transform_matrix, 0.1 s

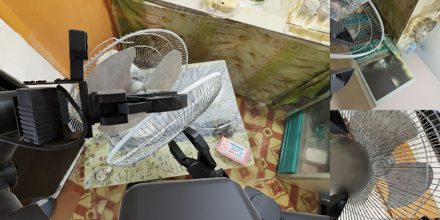R 280 -11 338, 78 62 10, 19 -39 90, 101. L 299 -3 552, 25 -93 -29, -49 -38 79, 45. Camera 143 21 898, 35 1 -94, 2 -100 0
right matrix: -0.596 0.188 0.781 0.280 0.685 -0.389 0.616 -0.011 0.420 0.902 0.103 0.338; gripper: 0.101
left matrix: 0.834 -0.492 0.249 0.299 0.054 -0.376 -0.925 -0.003 0.549 0.785 -0.287 0.552; gripper: 0.045

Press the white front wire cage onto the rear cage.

right matrix: -0.596 0.188 0.781 0.280 0.685 -0.389 0.616 -0.011 0.420 0.902 0.102 0.338; gripper: 0.087
left matrix: 0.835 -0.490 0.249 0.297 0.055 -0.375 -0.925 0.010 0.547 0.787 -0.286 0.558; gripper: 0.046
